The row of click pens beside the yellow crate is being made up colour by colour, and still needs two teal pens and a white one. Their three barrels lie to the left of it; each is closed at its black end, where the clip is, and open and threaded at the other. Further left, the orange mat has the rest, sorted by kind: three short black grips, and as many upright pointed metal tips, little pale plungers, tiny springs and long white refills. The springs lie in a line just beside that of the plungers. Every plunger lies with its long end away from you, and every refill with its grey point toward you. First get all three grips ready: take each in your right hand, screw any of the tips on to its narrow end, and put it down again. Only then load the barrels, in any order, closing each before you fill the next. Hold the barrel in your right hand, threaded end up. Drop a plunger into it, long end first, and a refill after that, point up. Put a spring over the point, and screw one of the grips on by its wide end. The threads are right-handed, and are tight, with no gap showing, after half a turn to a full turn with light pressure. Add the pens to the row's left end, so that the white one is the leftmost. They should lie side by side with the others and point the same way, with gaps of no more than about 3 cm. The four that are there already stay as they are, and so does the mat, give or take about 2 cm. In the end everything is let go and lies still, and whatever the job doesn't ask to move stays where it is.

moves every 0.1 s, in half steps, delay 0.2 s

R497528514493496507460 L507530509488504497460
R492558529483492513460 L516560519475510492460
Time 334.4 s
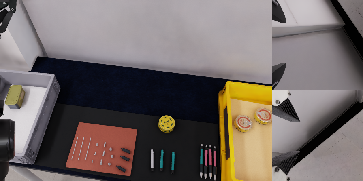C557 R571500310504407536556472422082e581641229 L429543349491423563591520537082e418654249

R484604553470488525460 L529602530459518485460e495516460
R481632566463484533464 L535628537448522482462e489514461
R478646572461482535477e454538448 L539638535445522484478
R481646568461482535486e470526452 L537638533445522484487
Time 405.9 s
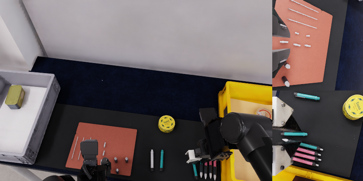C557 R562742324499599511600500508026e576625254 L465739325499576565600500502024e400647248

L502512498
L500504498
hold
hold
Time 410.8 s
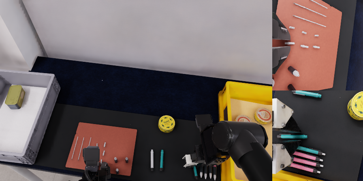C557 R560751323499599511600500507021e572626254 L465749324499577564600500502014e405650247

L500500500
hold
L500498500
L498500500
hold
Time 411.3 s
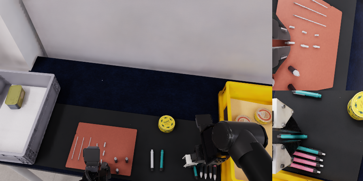C557 R560751323499599511600500507021e572626254 L466749324499577564600500502014e406651247

L496500500
hold
hold
hold
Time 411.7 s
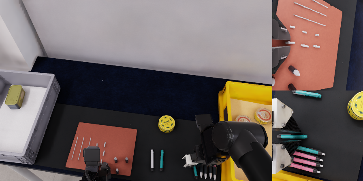C557 R560751323499599511600500507021e572626254 L465749324499577564600500502014e405651247

hold
R500500500500500500479 L500500500500500500486
R500500500500500500479 L500500502500500500486
R502500500500500500485 L498500502500500500491
R504502498498500500492 L498500500500500500495
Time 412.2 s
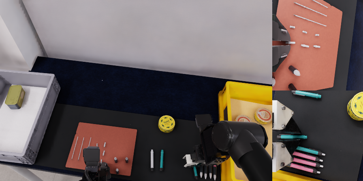C557 R559750323499599511600500507009e572626254 L466749324499577564600500501005e405650247

R502502498498500500492 L498500500500500500495
R502502500500500498492 L498500500500500500495
R502502498
R500502498
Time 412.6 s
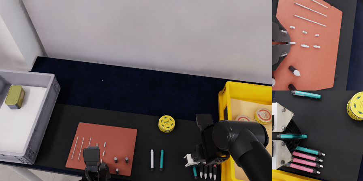C557 R560750323499599510600501507010e572626255 L465749324499577564600500501005e405650247

R496488496502498502491 L504482500496494494495
R492474497506498502491 L510462499491486491495
R468462497523496506491 L530432502471464470495
R461464491527494508491 L530450502476472474495
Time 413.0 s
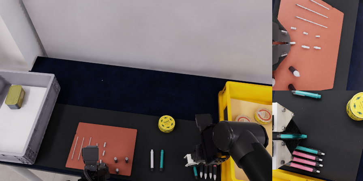C557 R559748324499599513600500508010e576628250 L465747324498579561600497507005e404650247

R445460468539490511491 L535430515475464468495
R425454468555488514491 L542438493452442456495
R400452456564484517491 L557420507447430444495
R392476435559482515491 L555436508445428442495
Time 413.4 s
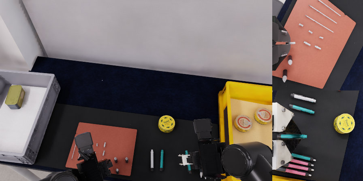C557 R545734328490586550599503515010e590635226 L474733322507595532584477549005e405649249

R383490437559482515491 L546450504443428444495
R371506438557484515491e451550392 L544460502441428445495e551524486
R367518441553486516491e411564419 L544462502441426445495e551524484
R371526446545488516492 L544466500441426445495
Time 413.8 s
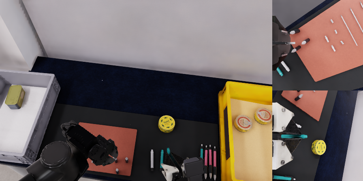C557 R524727323476551582596501528009e588643204 L485722322539592503538482591005e413652248

R382526457539490515492 L542466503441428445495
R418518479527494510492 L542474499444434448495
R441514489517496507492 L540480497448438454495e534516473
R470502502508498505492 L535496491461454467495e524512476
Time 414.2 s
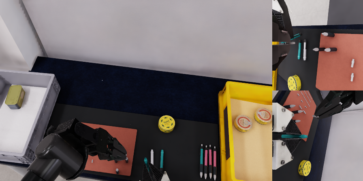C557 R505730315467527590594500535009e573652198 L495715322572569497489517598005e422656244

R486500505 L527508490474470478495
R495494508 L521512490487486487495
R497496508 L511518491496496496495
R497494508 L506510496
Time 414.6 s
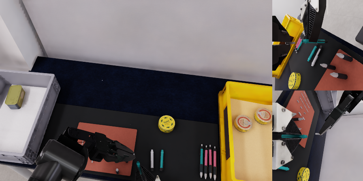C557 R503731315466525591594500535009e567654199 L500715320581558500475534591005e426658241

R497494506 L506504496
R498496504 L504502496
L504502496
L504504496
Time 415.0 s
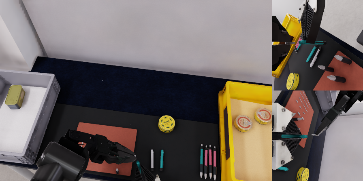C557 R503730316466524591594500535009e567654199 L500716320581558501475534591005e427658241

hold
hold
hold
hold
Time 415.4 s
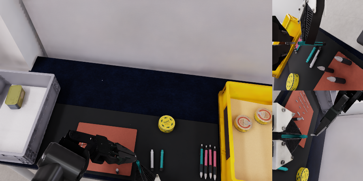C557 R503730316466524591594501535010e566654199 L500717320581558500475534591005e427659240

L504502500
L508506499
L510504499
L506504500
hold
L500504500
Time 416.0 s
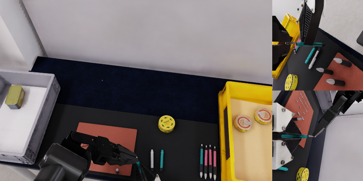C557 R503730316466524591594501535010e566654199 L502718319581558500475535590005e428659240

L500504500
L500506500
L502508498
L502508498
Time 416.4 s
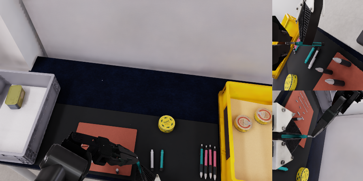C557 R503730316466524591594501535010e566654199 L502719319581558500475534591005e428659240

L502506498
L502506498
L502504498
hold
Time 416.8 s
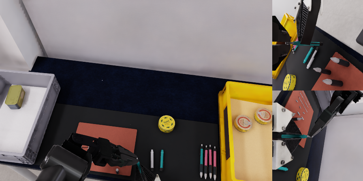C557 R503730316466524591594501535010e566654199 L502721319581558501475534591005e428659240

hold
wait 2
L500500500500500500521
L500500500500500500521
L486490499502502504518
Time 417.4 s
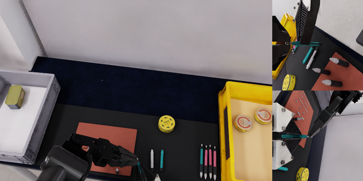C557 R503730316466524591594501535010e566654199 L502721319581558500475534591007e428659240

L474480500506506505508
L445480509528532522500
L427488514547556538500
L418490523560568547500
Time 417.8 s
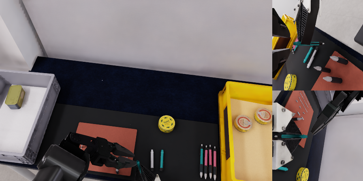C557 R503730316466524591594501535010e566654199 L494719319574567497486520597025e421657242

L423492518562572551500
L421502518563572553500
L425506518562574551500
L425522518562576551500
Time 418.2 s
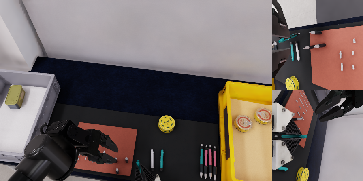C557 R503730316466524591594501535010e566654199 L479719323547588501529484594025e408651247

L429530520563576553500
L433544518563574553500
L437552517560574551500
L439562511556572550500
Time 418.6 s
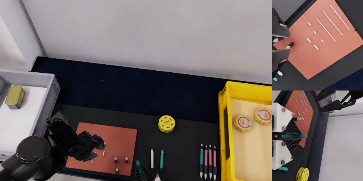C557 R503730316466524591594501535010e566654199 L464725328518594528580470551025e396644249

L441564511554568550500
L450560506545556540500
L458558501535544533500
L472542500518522519500
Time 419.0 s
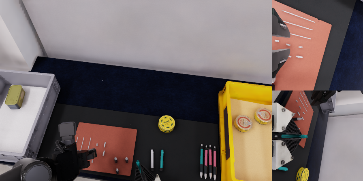C557 R503730316466524591594501535010e566654199 L452738333509579561600494493025e391642247

L488530495502504506500
L500510502
hold
hold
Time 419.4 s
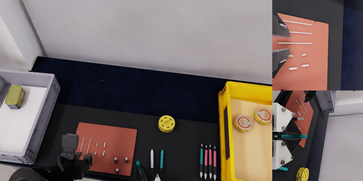C557 R503730316466524591594501535010e566654199 L449743332508577563599500488025e391642246

hold
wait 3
L500506502500500500486
L500514500502500500486
L498520500502500500489
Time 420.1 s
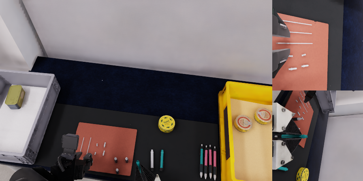C557 R503730316466524591594501535010e566654199 L449744333508576564599500488019e392643246

L498526498500498500495
L496522500
L498518498
L496512498
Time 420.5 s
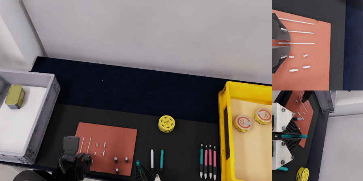C557 R503730316466524591594501535010e566654199 L449747333508576565599500488012e394645246

L500508500
hold
hold
hold
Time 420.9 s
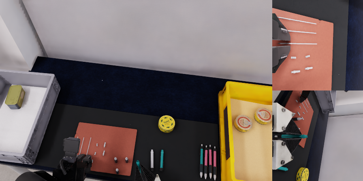C557 R503730316466524591594501535010e566654199 L449749332508576564599500489012e395645246

hold
L500498500500500500488
L500498500500500500488
L498500500500500500493
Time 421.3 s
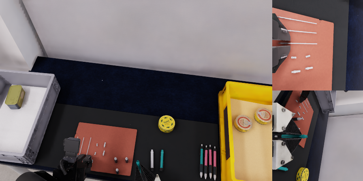C557 R503730316466524591594501535010e566654199 L449749332508576564599500488007e395646246

hold
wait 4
L504480500496496496500
L510462499491492493500
L530424502478474482500
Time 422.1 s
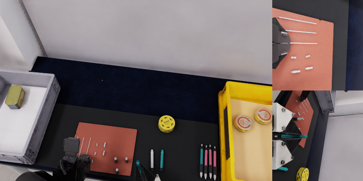C557 R503730316466524591594501535010e566654199 L449748331507578562600498491001e394644247

L548398500465458469500
L563386509461450461500
L561394507459444459500
L567410505452440456500
